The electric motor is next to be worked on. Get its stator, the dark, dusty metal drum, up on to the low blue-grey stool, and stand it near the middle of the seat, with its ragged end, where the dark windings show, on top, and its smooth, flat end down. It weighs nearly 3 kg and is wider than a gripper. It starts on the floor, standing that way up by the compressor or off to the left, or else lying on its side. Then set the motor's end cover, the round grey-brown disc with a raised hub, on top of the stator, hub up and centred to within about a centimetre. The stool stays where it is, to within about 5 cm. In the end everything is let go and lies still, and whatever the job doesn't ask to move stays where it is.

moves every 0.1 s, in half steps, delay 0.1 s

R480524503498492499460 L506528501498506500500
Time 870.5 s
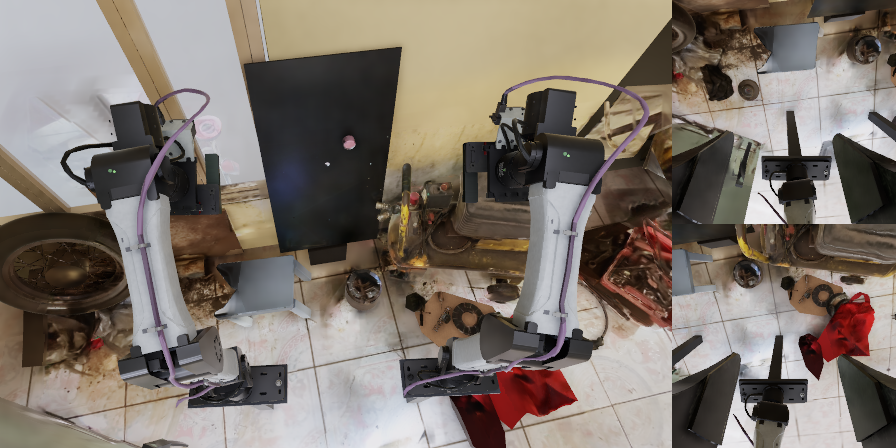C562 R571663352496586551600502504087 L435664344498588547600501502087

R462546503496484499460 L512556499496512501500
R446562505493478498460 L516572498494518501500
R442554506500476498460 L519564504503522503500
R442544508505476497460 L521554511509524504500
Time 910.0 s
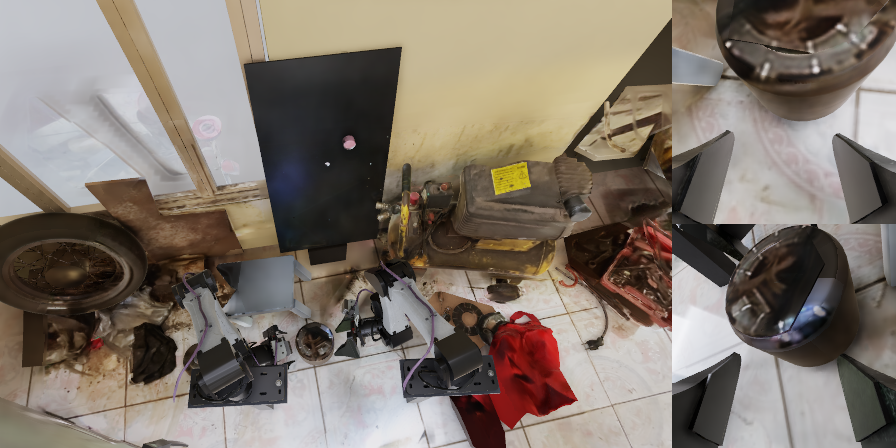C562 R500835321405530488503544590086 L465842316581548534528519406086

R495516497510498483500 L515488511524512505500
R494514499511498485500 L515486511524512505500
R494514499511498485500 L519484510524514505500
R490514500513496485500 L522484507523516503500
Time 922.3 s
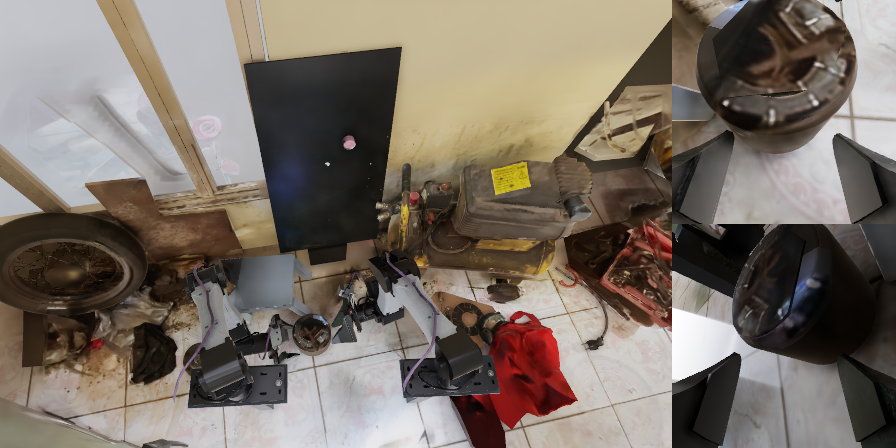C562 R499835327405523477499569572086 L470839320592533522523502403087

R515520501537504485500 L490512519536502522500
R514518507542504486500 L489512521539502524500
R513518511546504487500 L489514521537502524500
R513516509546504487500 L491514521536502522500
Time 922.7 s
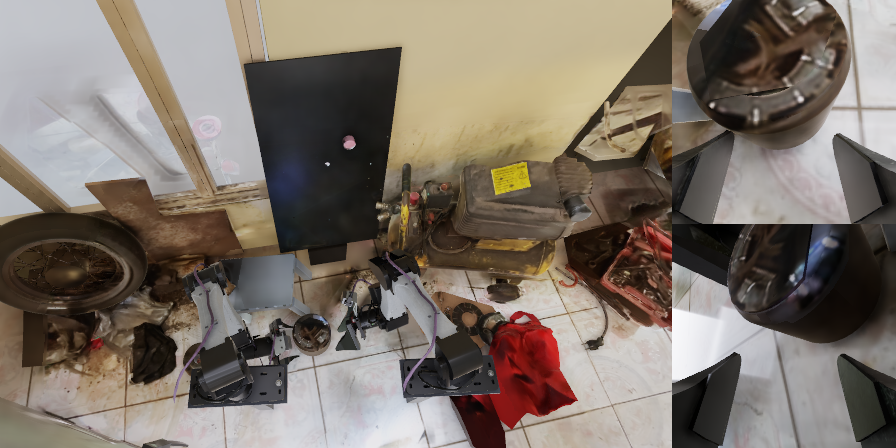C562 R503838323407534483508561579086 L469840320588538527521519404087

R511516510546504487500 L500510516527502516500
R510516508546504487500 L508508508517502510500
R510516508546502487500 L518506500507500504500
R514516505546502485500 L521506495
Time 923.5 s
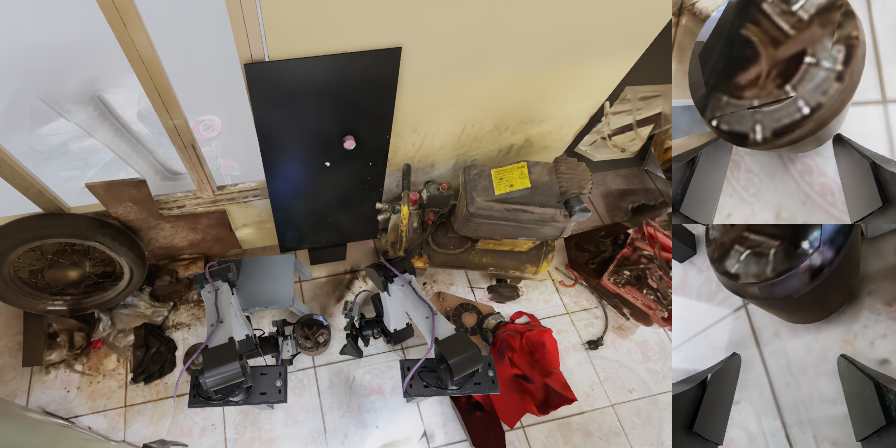C562 R506840323412547496517539591086 L471841323586541528517530406087

R505508495512498497500 L528494479500506492500
R504508493512498499500 L531494482502510491500
R505508488508498498500 L537494481502514491500
R507508486 L542494479502518491500
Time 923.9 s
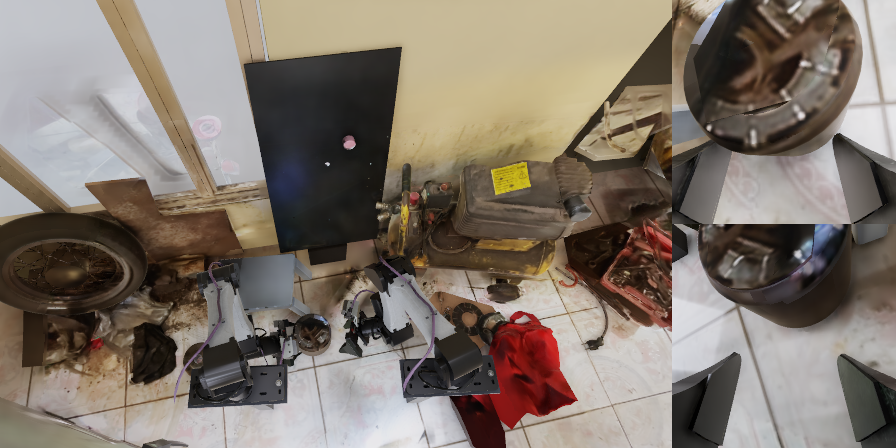C562 R506840324412547498516534593086 L473841323587542527514531406087

R508508484 L544494479502520489500
R507506488 L546492479501520487500
R502504493 L544492479501518487500
L542490478499518488500
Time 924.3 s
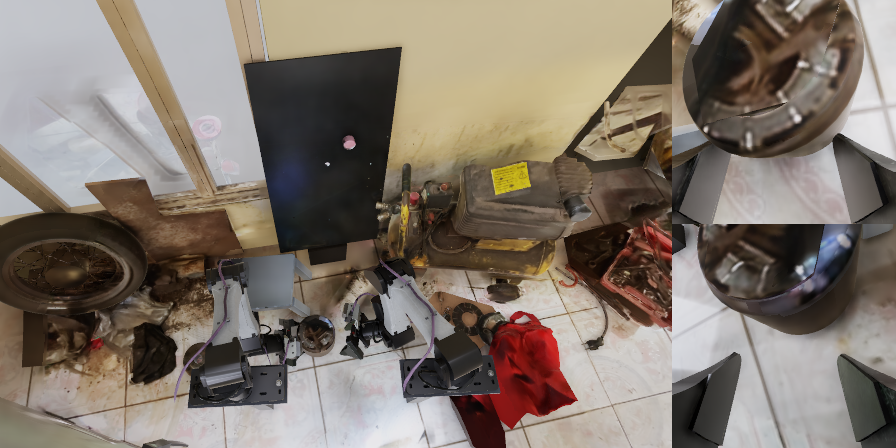C562 R507841322412548498516533593086 L476842323588542520505535406087

L540490478499516488500
L538490478499514486500
L534488479499512486500
L532488480499512486500
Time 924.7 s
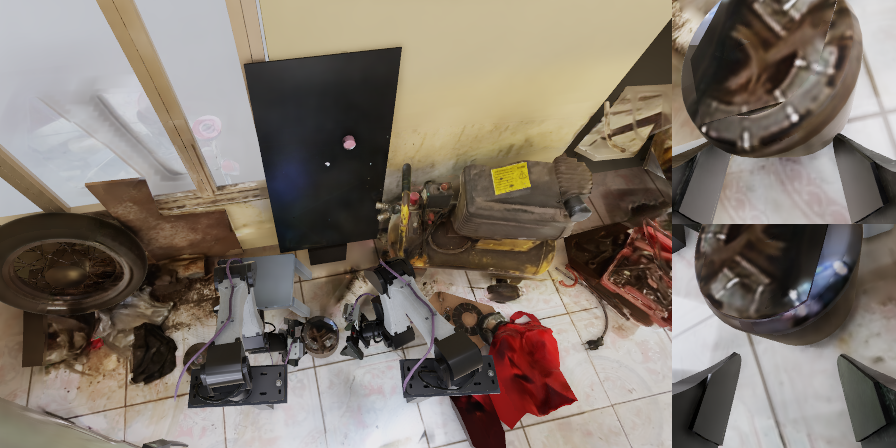C562 R507841322412548498516533593086 L479842323589542516500536407087

L528488481497508486500
L526488481497508486500
L518490488498506490500
L512492491500504492500
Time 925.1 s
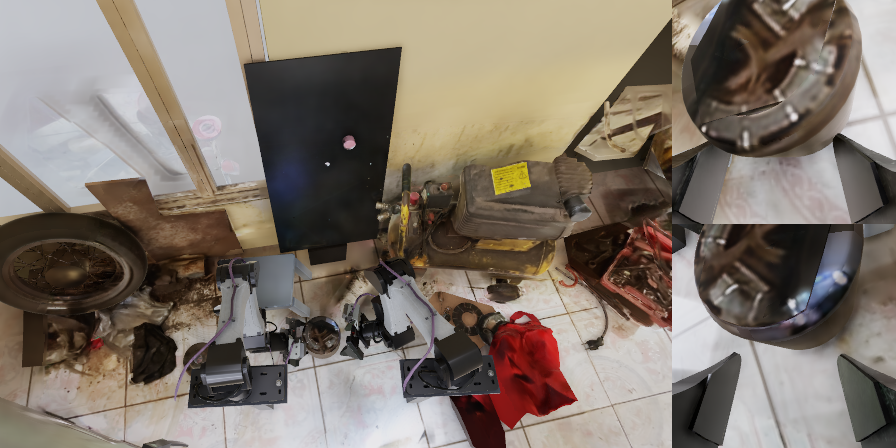C562 R507841322412548498516533593086 L479842323590542515498537407087

L507494496501504494500
L504496499502504493500
L500496498501502494500
L496494499499502494500
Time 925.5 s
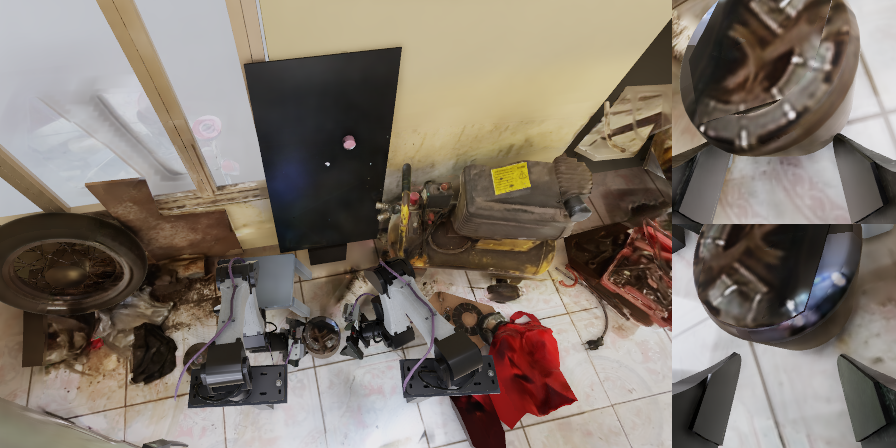C562 R507841323412548498516533593086 L479843323590542514496538408087

L493492498498502492500
L496490501499502494500
L501490506501502494500
L505488511502500493500
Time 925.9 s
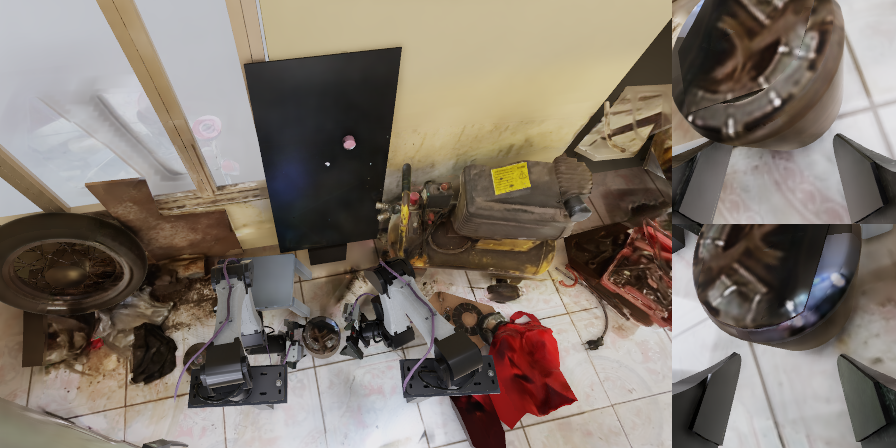C562 R507841323412548498516533593086 L478843321590542513496536407087

L505490513502500493500
L505488513502500493500
L505488513502500493500
L503490514502500493500
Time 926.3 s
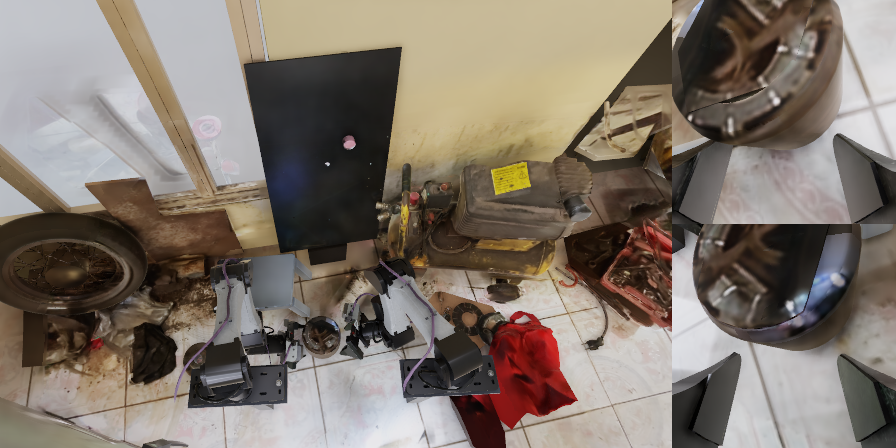C562 R507841323412548498516533593086 L478843321590542512496536407087

L503490514503500495500
L503490512
L502494510
L499498506
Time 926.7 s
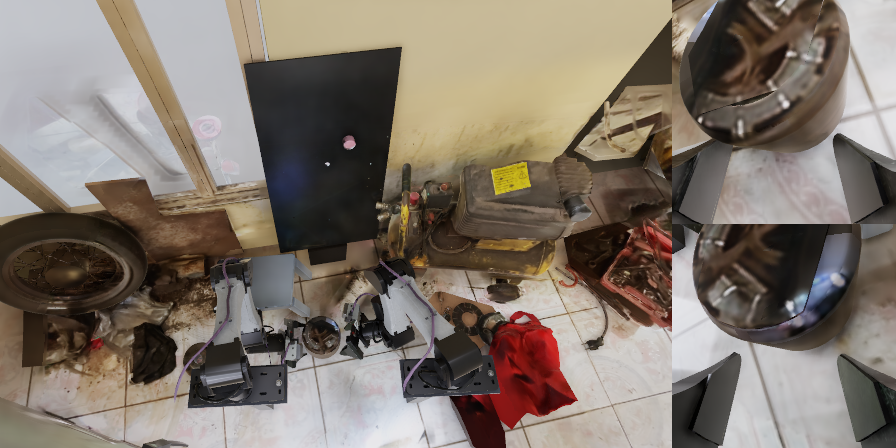C562 R507841323412548498516533593086 L478842322591539513497537407087

hold
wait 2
R503506503500504498500 L491506506501494504500
R506512507499508494500 L482512512501490506500
R507516511498510492500 L477514516500486508500
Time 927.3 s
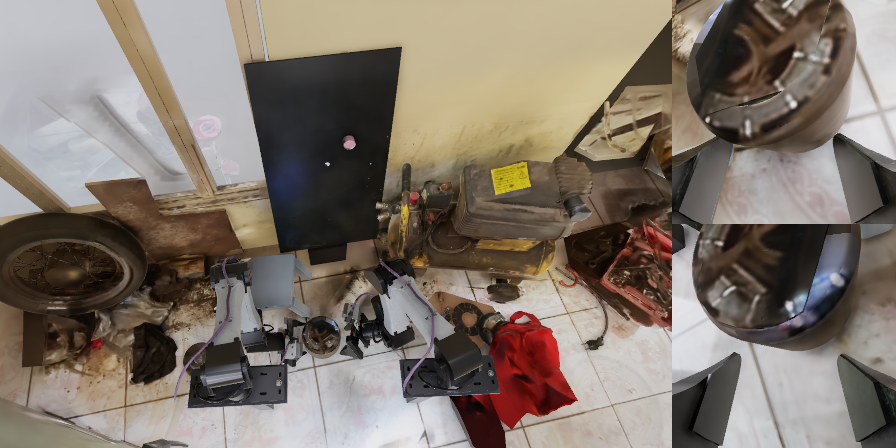C562 R507841323412548499517533593086 L478841323591538513498537407087

R507518513500512492500 L475516514500486508500
R502512510501508494500 L479516507500490508500
R501506504501506496500 L487514499498494507500
R492498502502500501500 L496510493497498505500
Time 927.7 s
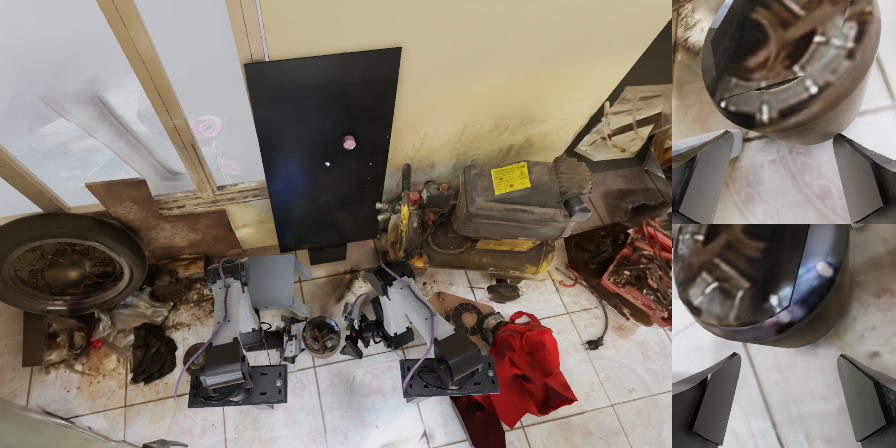C562 R507843323414551501521534592086 L476842326590539518502538408087

R486492503503498503500 L500508490499500504500
R483490504505496505500 L503506487499502502500
R485490506505496505500 L501506487
R484486510506496507500 L505506486
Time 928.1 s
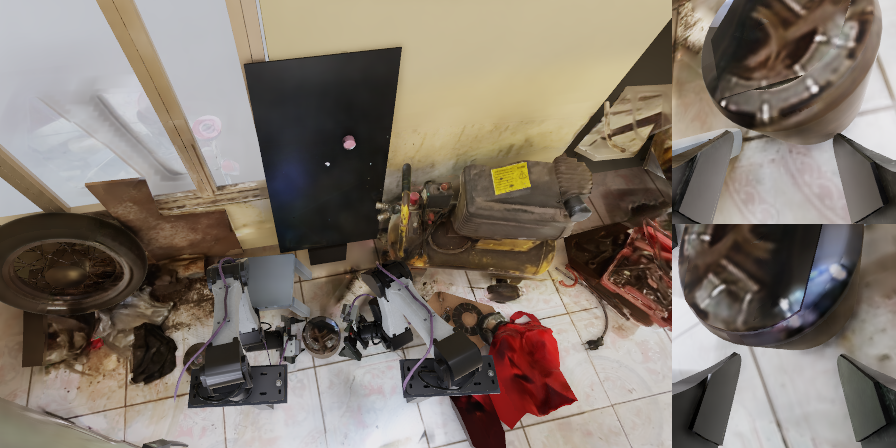C562 R506843322414551499520536591086 L476842325590539518502538407087

R480484511506496509500 L506504484499504502500
R476482510507494511500 L510502483498506500500
R476480510507492511500 L508500482
R480480511509494510500 L504500485
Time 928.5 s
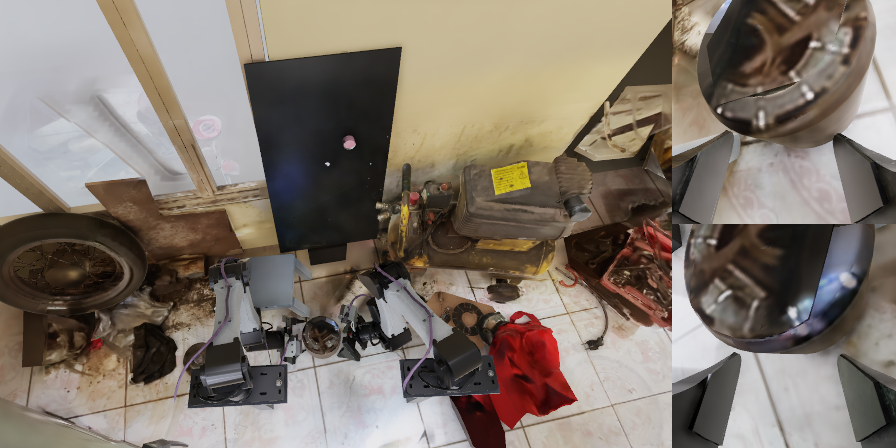C562 R504843321413550497518536592086 L477842325591539516500538407087

R484480512509496510500 L503502485
R485482514508496508500 L503502487
R487482513506496509500 L502502489
R487482513506496509500 L502502489
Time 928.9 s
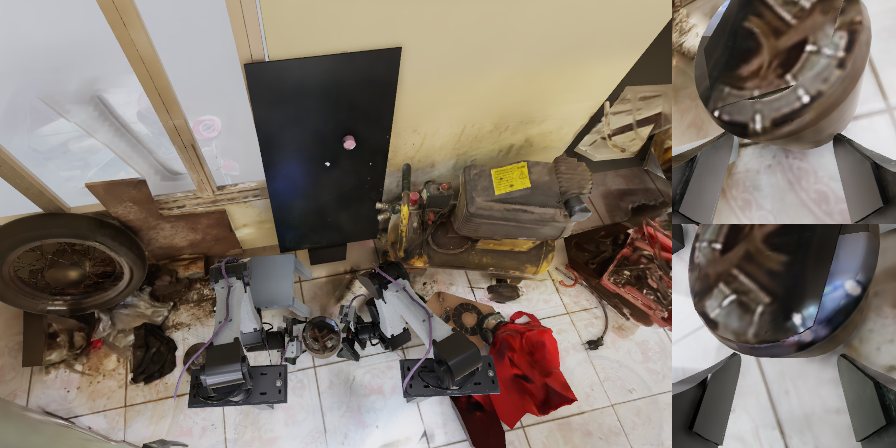C562 R504843321413550497517536592086 L478842324591539515500538407087

R487482513506498509500 L502502489
R487484513508498506500 L502502489
R489486513505498505500 L500502492
R492490510 L501502494
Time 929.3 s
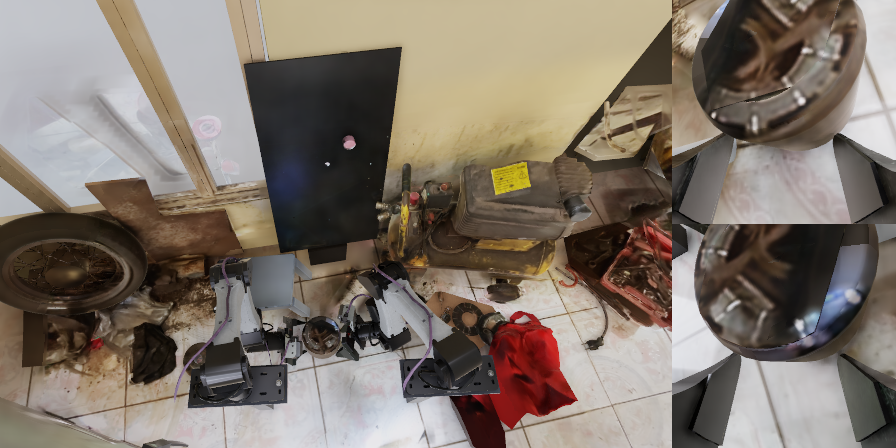C562 R503842321412548497516535593086 L478841324591539515500537407087

R496492507 L501502496
R496494509 L501502496
R496494509 L499502496
R496496509 L499502496
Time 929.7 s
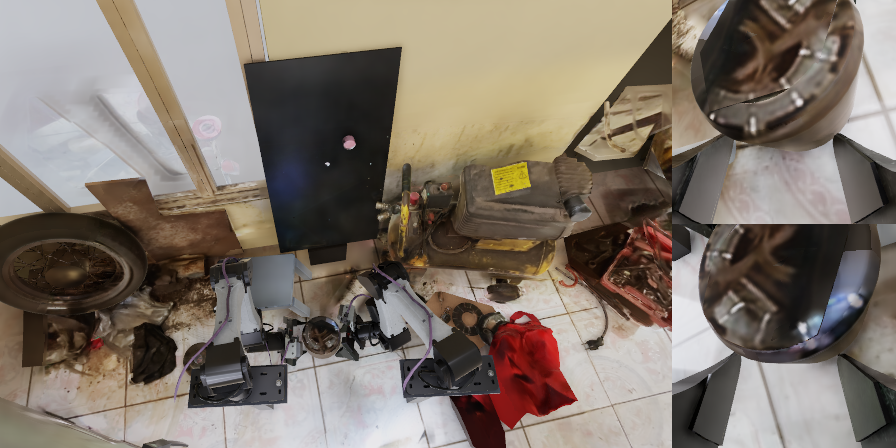C562 R503841321412547496515535593086 L478841323591539515499537407087

R498496509 L499502496
R499498504 L499502496
L499502496
hold
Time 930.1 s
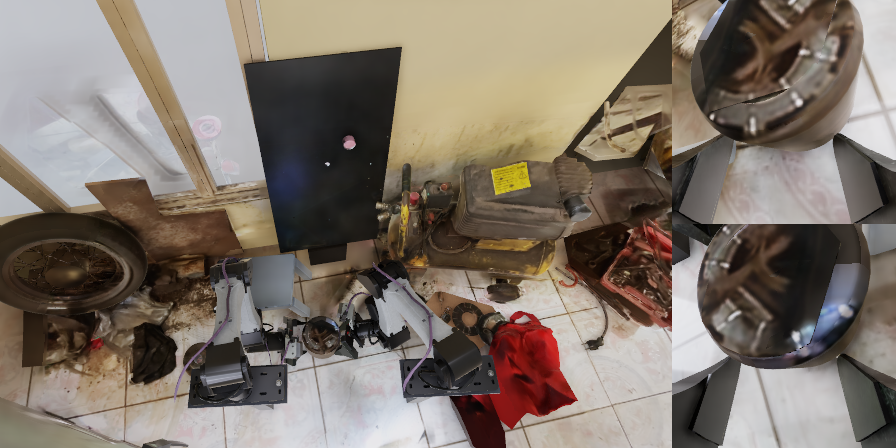C562 R502840323411546497514534593086 L478841323591539515499537407087

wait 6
R496502501 L506502499
R492502500 L510502498
R485498506503500503500 L513498495499500496500
R482494512505500505500 L514496490499502494500
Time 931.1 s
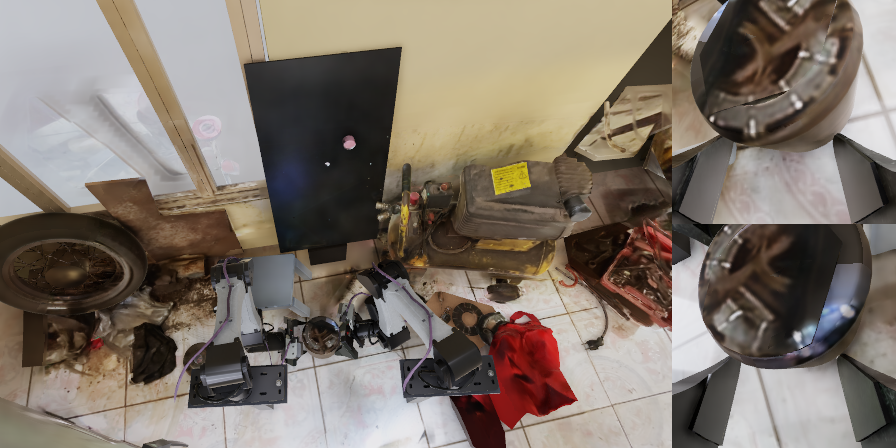C562 R502840322412546496514534593086 L479841323591539514498538407087

R480490519508500506500 L514494488498500492500
R478488522508498508500 L514490488498500490500
R477486522508498508500 L516488488497502488500
R475484525509498510500 L516486490497502486500
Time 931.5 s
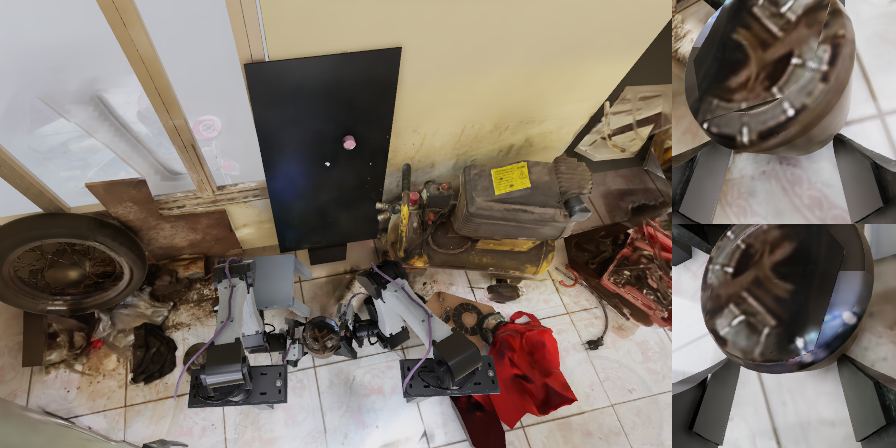C562 R501840322411546496514534593086 L479841322591539514498538407087

R471480525511496510500 L520484487496502484500
R473480525511496510500 L520484487496502484500
R473480525511496510500 L520484487496502484500
R473480525511496510500 L520484487496502484500
R473480525511496510500 L520484487496502484500
R473480525511496510500 L520484487496502484500
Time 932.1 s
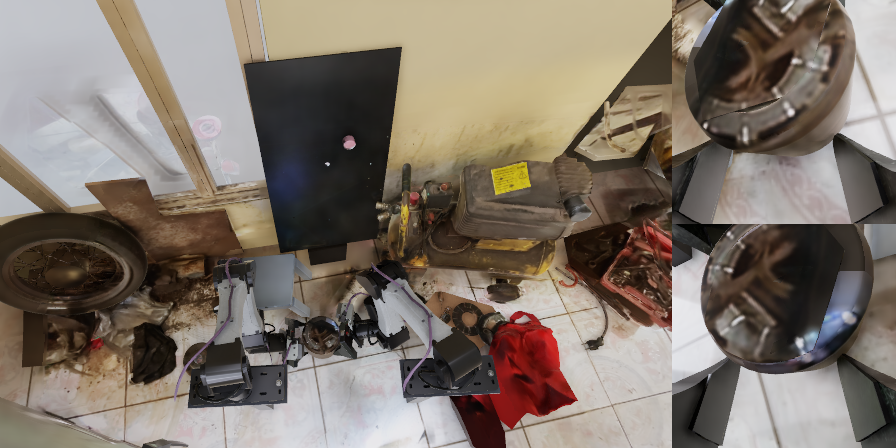C562 R501840322411546496514534593086 L479841322591539514499537407087

R475482523509496510500 L518484488497502486500
R479486515506496509500 L518484488499504486500
R479486517506496509500 L516486488499504488500
R479486517506496509500 L516486488499504488500
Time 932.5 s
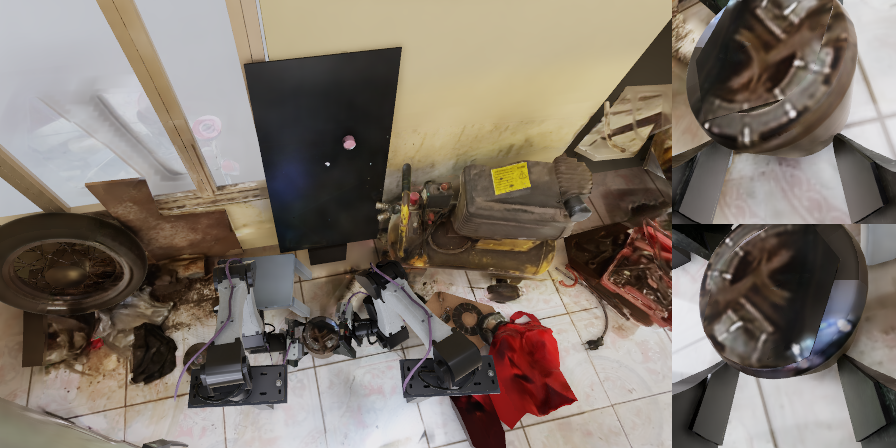C562 R501839323411545497514533594086 L479841323591538515500537407087

R481486517506496509500 L516486488499504488500
R479486517506496509500 L516486488499504488500
R479486517506496509500 L516486488499504488500
R479486517506496509500 L516486488499504488500
R481486515506496509500 L516486488499504488500
R481486515506496509500 L516486488499504488500
R481486517506496509500 L516486488499504488500
R478486510504494509500 L518484488499504486500
R474486504502492508500 L521482487501506485500
R474486504502492508500 L521482487501506485500
R473486498500490508500 L524480488502506483500
R469486493496488507500 L525480486502508483500
R469486493496488507500 L526478488502508483500
R469486493496488507500 L526478488502508483500
R469486493496488507500 L525480486502508483500
R471486493496488507500 L526480488502508483500
R469486493496488507500 L526478488502508483500
R469486493496488507500 L525480486502508483500
R469486493496488507500 L525480486502508483500
R469486493496488507500 L526478488502508483500
R471486493496488507500 L526478488502508483500
R469486493496488507500 L525480486502508483500
R469486493496488507500 L525480486502508483500
R469486493496488507500 L526478488502508483500
R469486493496488507500 L525480486502508483500
R469486493496488507500 L526478488502508483500
R466478496497486513500 L529468491505508476500
R463468499500484518500 L534458496507508468500
R459462502499482523493 L538450497507510461493
R456454505500480527493 L540442496506510455493
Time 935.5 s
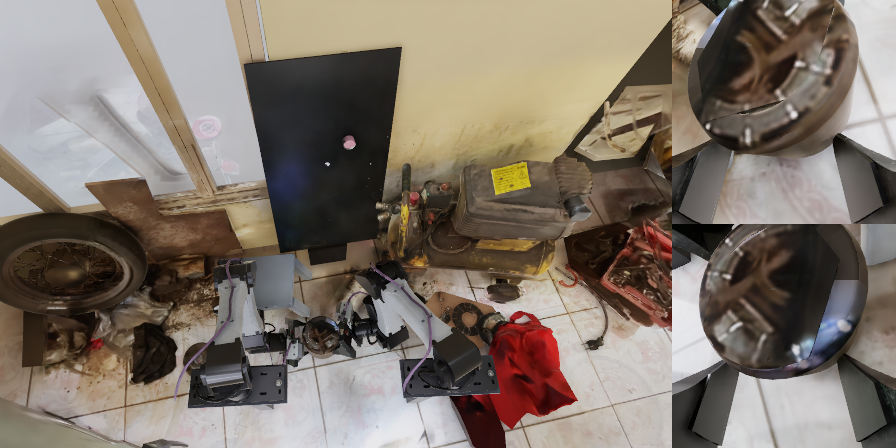C562 R500839323411546497514533593087 L479841323591538515500537407087

R450446506499476531491 L546438487500510449491
R444438507499472537490 L551434480495510444490
R440430508496470542490 L553428473488508441490
R500500500500500500490 L500500500500500500490
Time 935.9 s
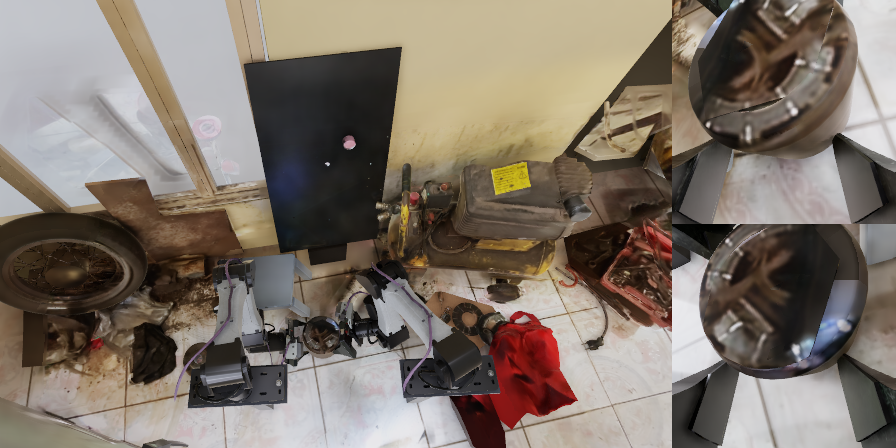C562 R501839324411545497513533593086 L479841323592536515501536407085

R500500500 L500500500500500500492
R503506497 L502500500500502500492
R501506498499500502491 L502500500502502500493
R501504498499498502493
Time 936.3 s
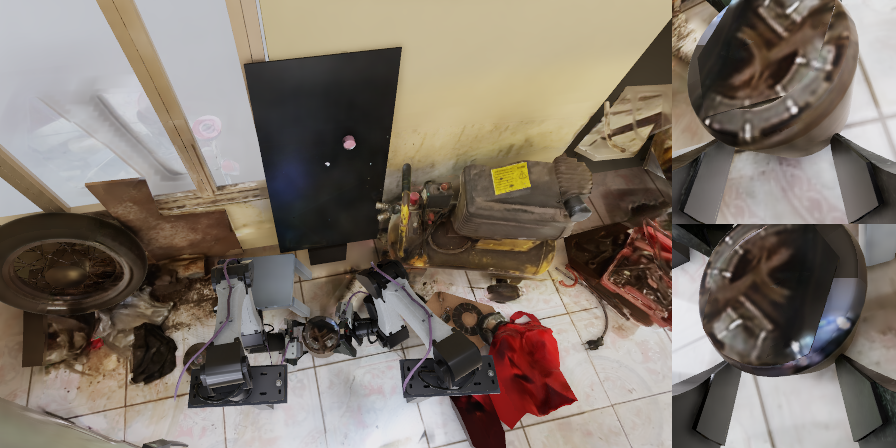C562 R501840324411545497513532594083 L479841323592536515501536407083

R500504498499498502493
R500504498499500502493
R500504498497500503504
R514512497496504499514 L493504506501500504514
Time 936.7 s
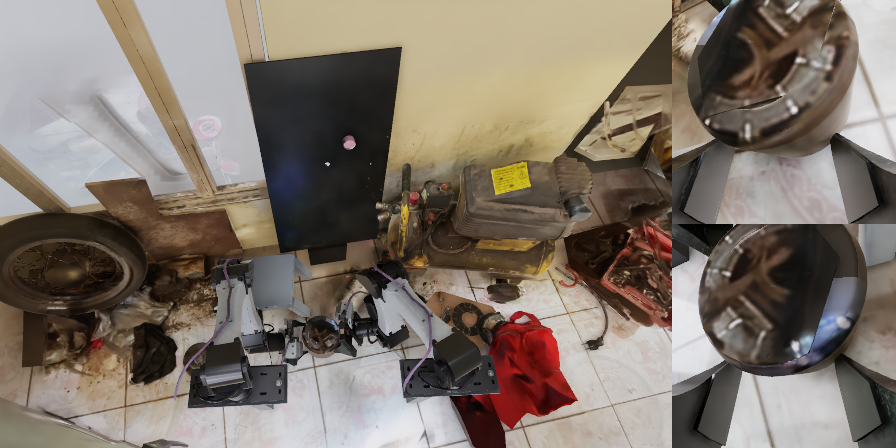C562 R501840324411545497513532594082 L479841323592536515501536407083

R528520495493506498506 L484508510499496506505
R541528492490510494505 L475510516500494508500
R552534485487514491500 L467514518499494513500
R555538482489514488500 L468516520499494513500
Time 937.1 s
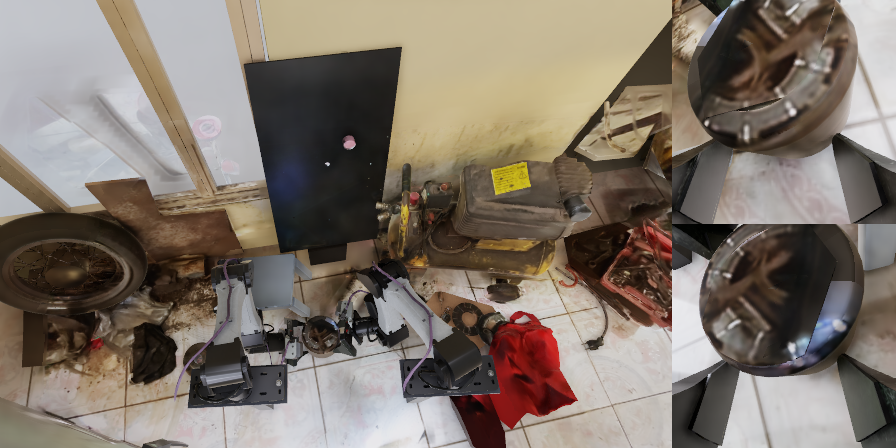C562 R501839325410543496512533594087 L479841323592536515502536407086

R548538478488512486500 L472514519499496513500
R540538472490510486500 L477514522501498512500
R531534468489506488500 L482512521501500512500
R527530467489504490500 L484510520502502510500
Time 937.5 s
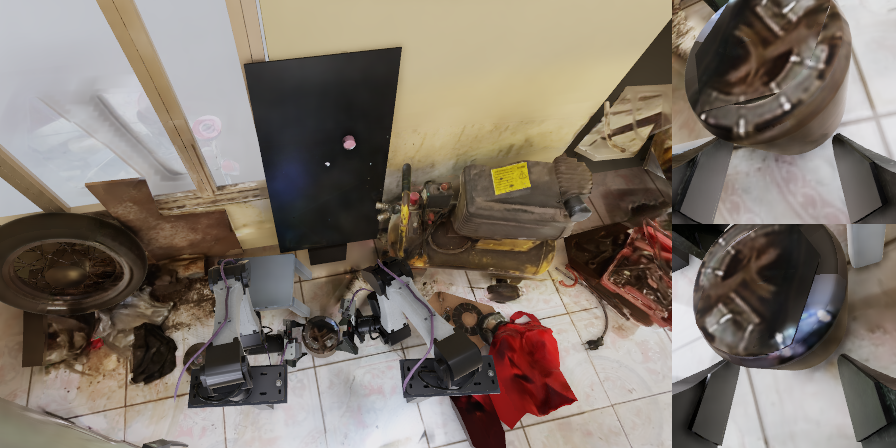C562 R502839326410543498513533593087 L478841322592536516502534406086

R523528466490502492500 L488508517502504510500
R518526465490502492500 L490506517502504510500
R514522466490500494500 L493502514502506508500
R510520465491498496500 L497500513501506506500
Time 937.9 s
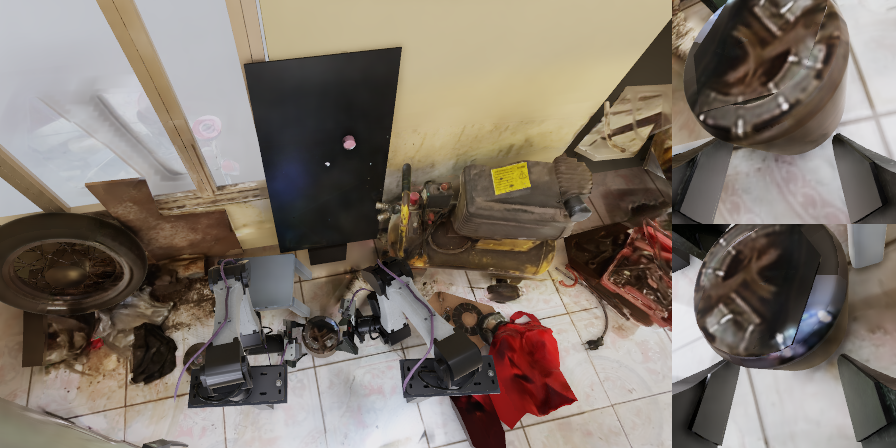C562 R502839326409542497512533594087 L478841322592536515502535406087

R512520466491500496500 L497500511499506506500
R515522470492502494500 L497500513499506504500
R516522472492502494500 L497500511499506504500
R518522473492504494500 L497500511499504504500
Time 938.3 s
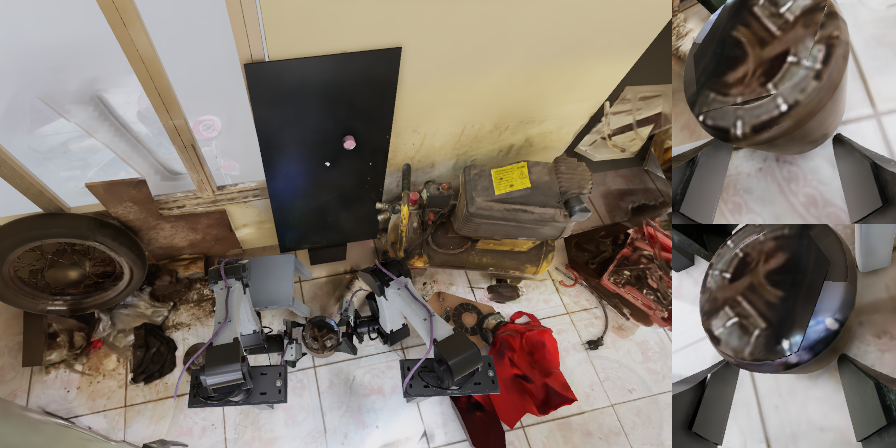C562 R501839325409542495510533594087 L478841322592537515501536407087

R518522473492504494500 L497500511497504505500
R521522474492504494500 L497500511497504505500
R519522475492504494500 L497500511497504505500
R519520475492504494500 L496500509
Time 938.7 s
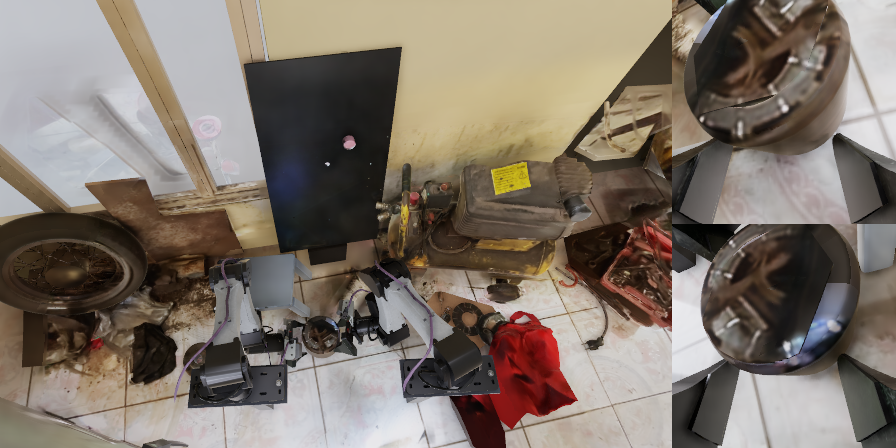C562 R501839325409541495510534594087 L478841322592537513499536407087

R519518477492504494500 L496502507
R518514481492504494500 L496502507
R512512489497502495500 L496502507
R509508496497502495500 L496502507
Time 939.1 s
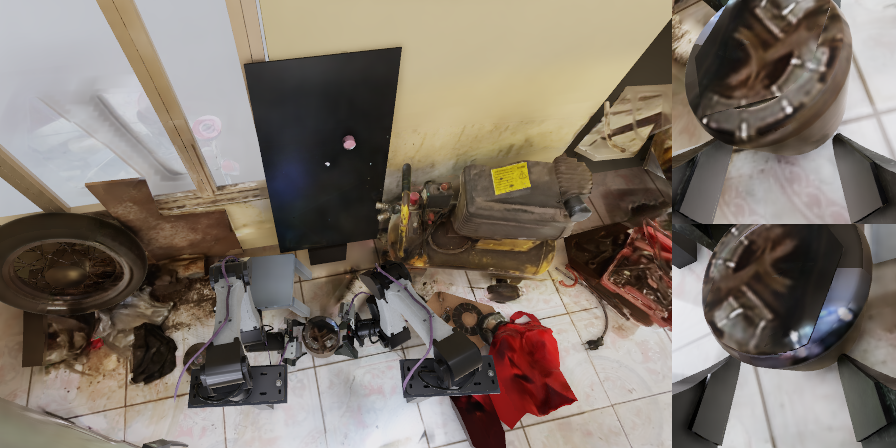C562 R502840323409542495511535593087 L478841322592538512498535406087

R508506498 L496502507
R507506496 L496502507
R506504492 L496502507
R504504493 L496502507
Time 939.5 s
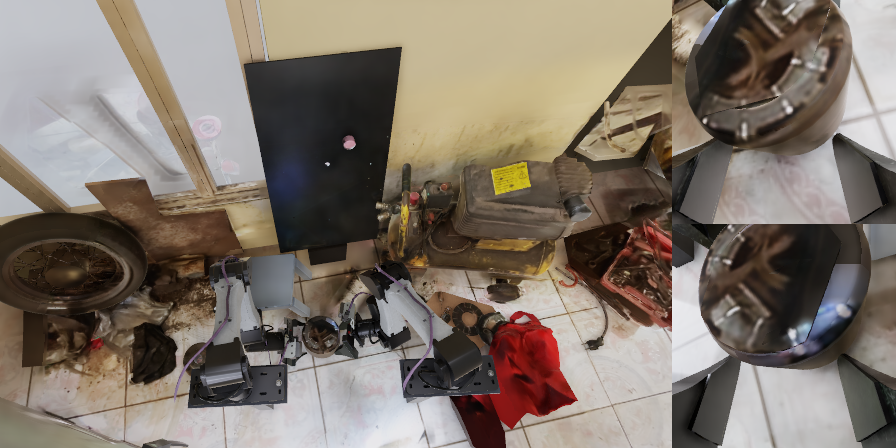C562 R502841323410543496512535593087 L478841322592538512498534406087

R503502495 L496502507
R503500495 L496502507
L498500507
L498500507
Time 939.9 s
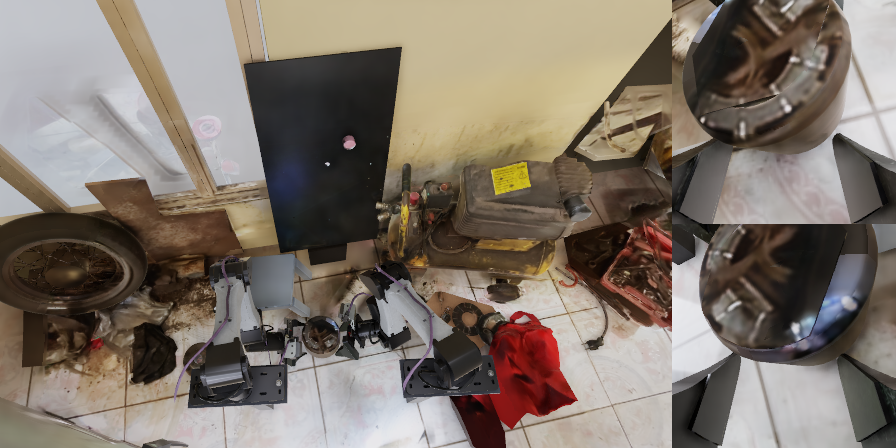C562 R503841322410544495512536592087 L478841322592539512497534406087

R497498505 L498500507
R497498505 L498500507
R497498505 L497500505
R497498505 L499500504
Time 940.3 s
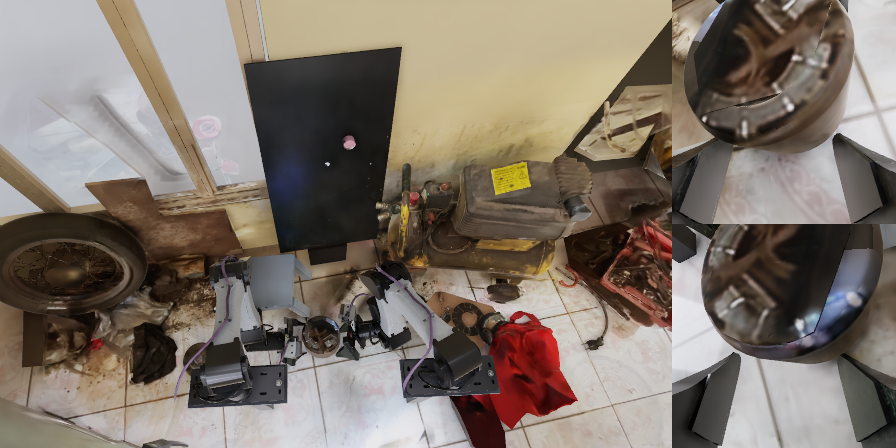C562 R503842321410544494512537592087 L478841323591539512497534406087

R497498505
R497498505
R488494511504500501500 L504498501504498499500
R481490517 L508498500
R482490519 L508498498503496497500
R477486522505500503500 L511498495
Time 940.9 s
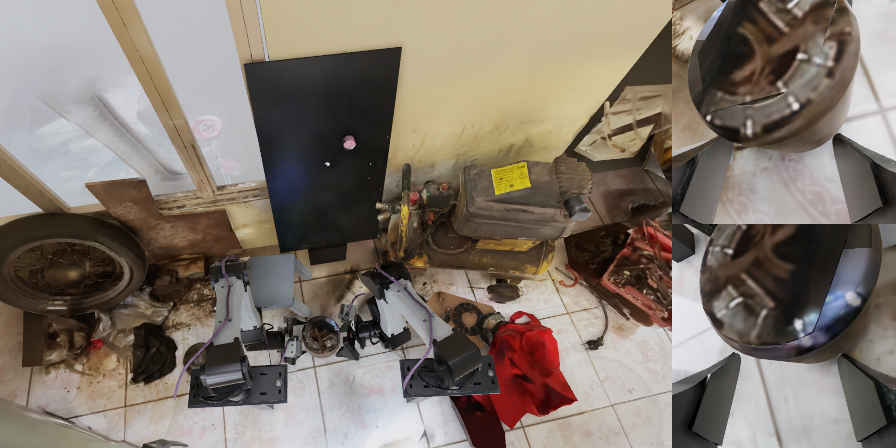C562 R503842321411545495512536592087 L478841324591539513498535406087

R472482527507500502500 L513496493503496495500
R470480530507500504500 L514496490503498495500
R466476531508498506500 L517494486504500493500
R464472529506496509500 L520490481503502489500
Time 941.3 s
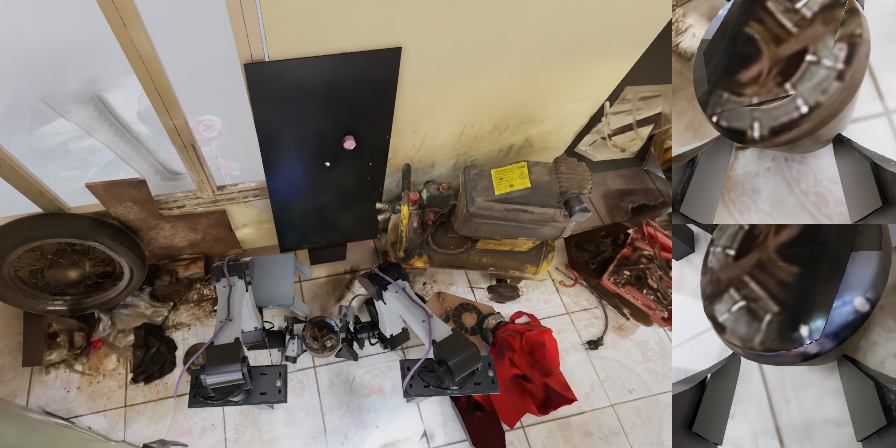C562 R502842321411546494513536592087 L478841324591540514500534406087

R460470528507492511500 L526486479507504486500
R457468527507492513500 L525486477506504484500
R459468526507492513500 L526486479506504484500
R459466526505490513500 L523486478506504484500
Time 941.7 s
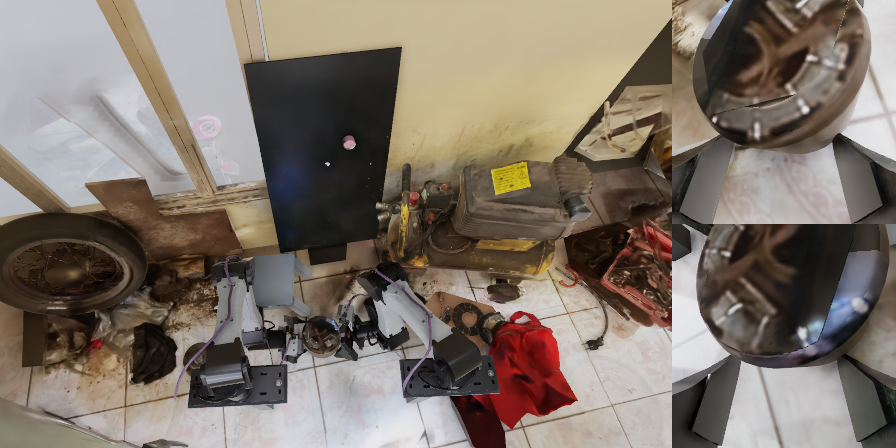C562 R502843321412547495514536592087 L478841324591540514500534406087

R459466524506490515500 L523486478506504484500
R459466524506490515500 L523486478507504486500
R461466524508490515500 L523486478507504486500
R463466519506490515500 L524486480507504486500
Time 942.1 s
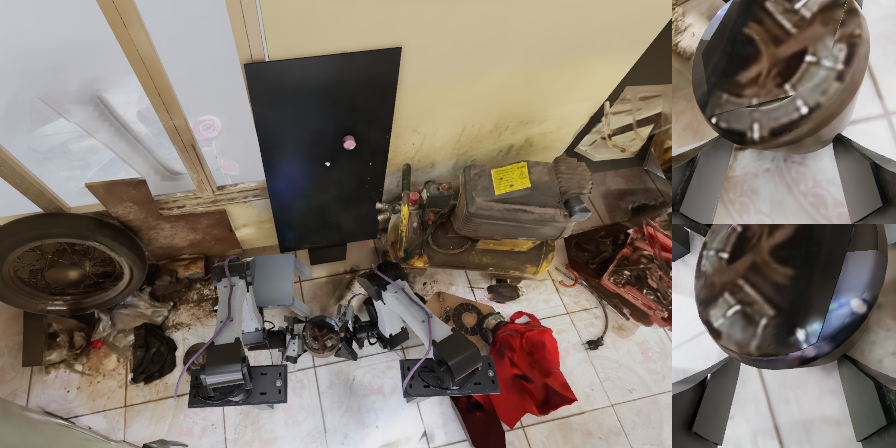C562 R502842322412547495515537592087 L479841324591539514499535406087

R464468515506490515500 L519486485503504487500
R466468512508488515500 L514486490503504489500
R466470512508488515500 L514486488502504489500
R465470510508488515500 L514486490503504489500
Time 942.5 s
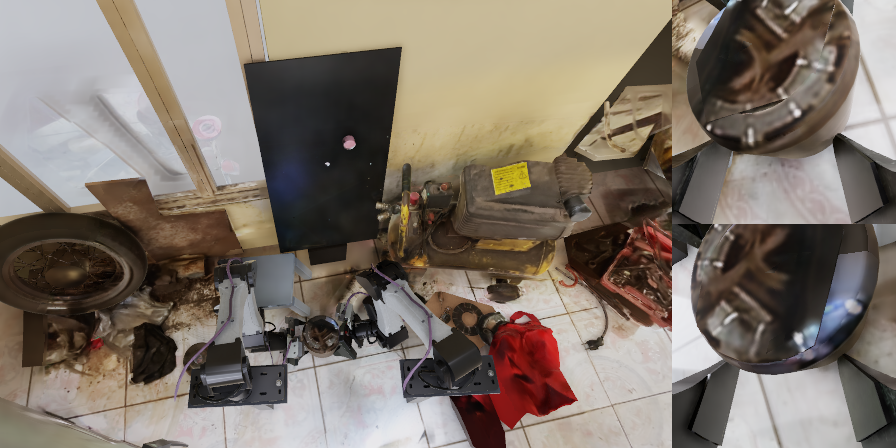C562 R502842322412548496516537591087 L479841323591538515500536407087

R467470510508488517500 L514486490503504489500
R467470510508488517500 L514486490503504489500
R468470512508486517500 L514486490503504489500
R467470510510486516500 L514486488502504489500
R466470512508486517500 L514486488502504489500
R467470510508488517500 L514486490503504489500
R467470510508488517500 L514486490503504489500
R500500500500500500500 L500500500500500500500
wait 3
R510500506502500501500 L489502505500498502500
R521500511504502501500 L480506509499494502500
R532500515506504501500 L468510514497490505500
R537500516508504500500 L463512515495490505500
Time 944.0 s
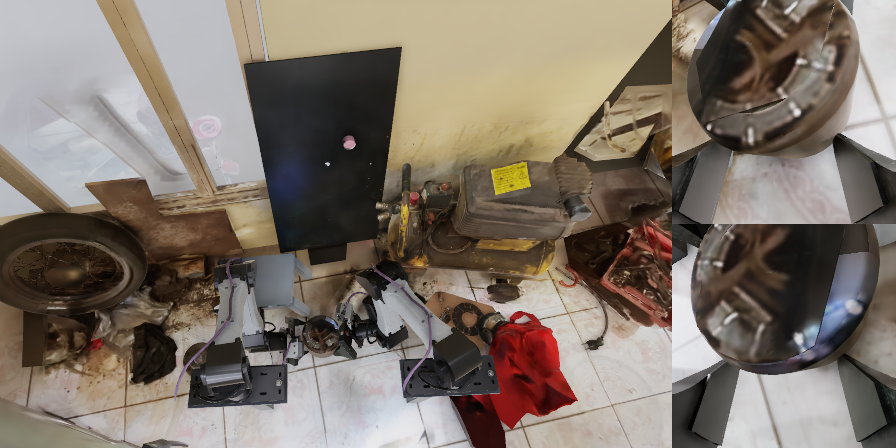C562 R502842323412547495514536592087 L479841324591538516501537407087

R537506516508506498500 L465512510496490507500
R533510500503506495500 L477508499493496506500
R527514491499506494500 L487506491491498504500
R520512487497504495500 L493504489489502505500
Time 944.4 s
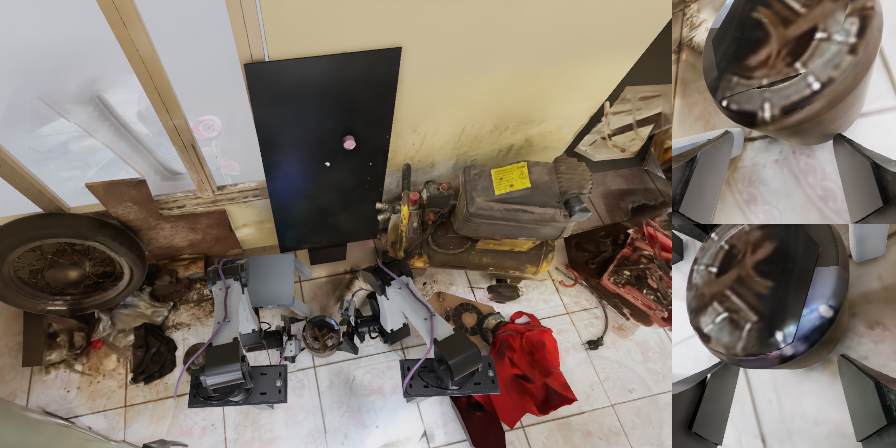C562 R502840326410544497513532594087 L476842326591538519503539408087

R515510486497502495500 L498502490490502502500
R513508485497502495500 L498502490490502502500
R511508485497502497500 L500500490492504502500
R506506484495500497500 L502498489492504502500
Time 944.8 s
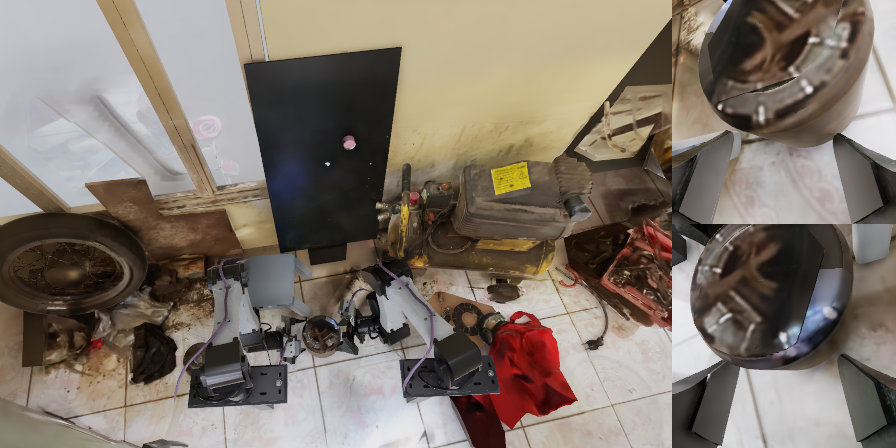C562 R502840326410544496512533594087 L477842325591537518502539408087

R504504485 L503498489492504502500
R508506490 L500500490490502502500
R511506495497506497500 L494500493491502504500
R513508495497506497500 L492502494491500504500
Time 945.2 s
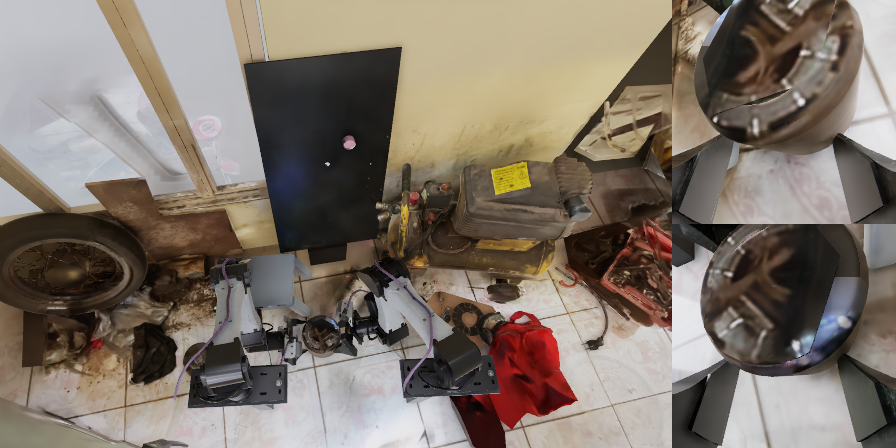C562 R501840324410543494509533594087 L478841324592536516500540408087

R513508495499506496500 L490502494491500504500
R513508495499506496500 L491502496491498504500
R513508495499506496500 L491502496489498505500
R513508495499504496500 L492502500491498504500
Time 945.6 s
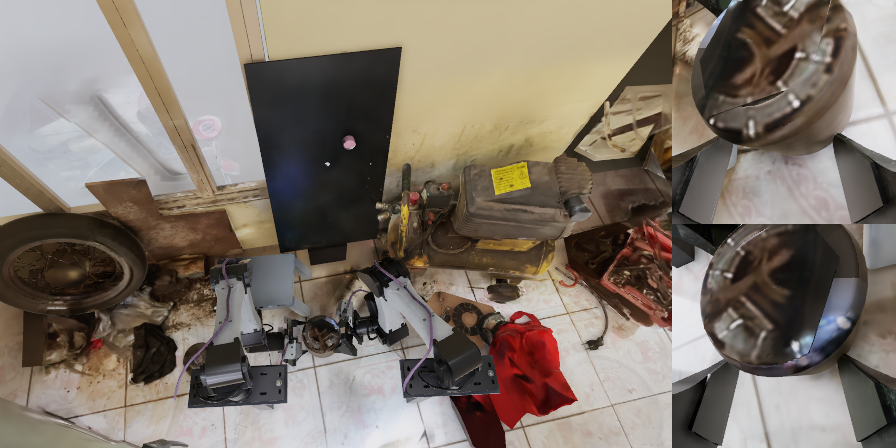C562 R501839324410543494510533594087 L479841324592536515500539408087

R515508492497504495500 L492502500493498504500
R515510492497504495500 L492502502495498505500
R513510495497504497500 L492502502497498505500
R511510493 L494502499
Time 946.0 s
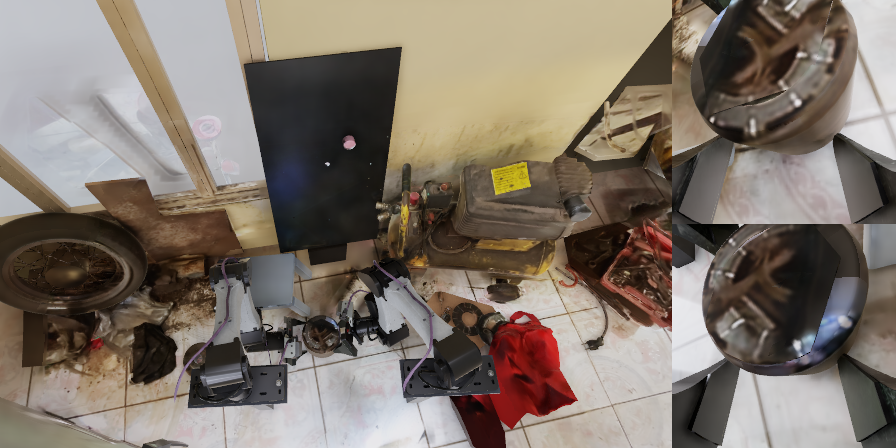C562 R501839324410543494510533594087 L478841324592537514500537407087

R509508494 L497502497
R509508494 L499502496
R509508494
R509508494
